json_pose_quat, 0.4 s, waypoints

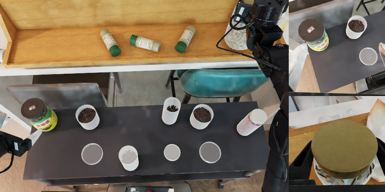R 576 -301 260, 95 -22 -22, -23 -97 0, 86. L 226 366 138, 78 -23 -57, -29 -96 0, 99. Camera 6 15 776, 45 1 -89, 2 -100 -1
{"right": {"position": [0.576, -0.301, 0.260], "rotation": [0.072, 0.776, -0.090, 0.620], "gripper": 0.086}, "left": {"position": [0.226, 0.366, 0.138], "rotation": [0.066, 0.878, -0.130, 0.456], "gripper": 0.099}}

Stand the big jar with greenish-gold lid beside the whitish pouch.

{"right": {"position": [0.575, -0.301, 0.254], "rotation": [0.071, 0.774, -0.090, 0.622], "gripper": 0.045}, "left": {"gripper": 0.100}}
